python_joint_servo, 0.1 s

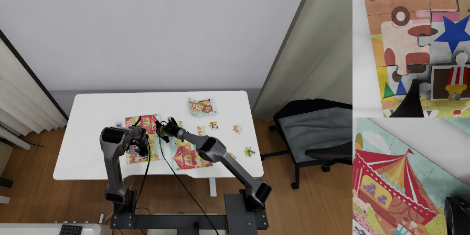R joints 50 156 -126 -3 34 108, 395 163 16, 31 36 -88, -75 -47 -46, 0. L joints -12 117 -50 5 26 -113, 292 244 18, -1 0 -100, 99 11 -1, 64. Camera -142 33 1144, 50 2 -87, -1 -100 -2
right.servo_j([0.872, 2.724, -2.195, -0.058, 0.592, 1.885])
right.gripper.move(0.000)
left.servo_j([-0.216, 2.048, -0.868, 0.087, 0.445, -1.972])
left.gripper.move(0.064)

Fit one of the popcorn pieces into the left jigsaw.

right.servo_j([0.873, 2.737, -2.176, -0.058, 0.567, 1.897])
left.servo_j([-0.219, 2.051, -0.859, 0.087, 0.428, -1.979])
left.gripper.move(0.061)
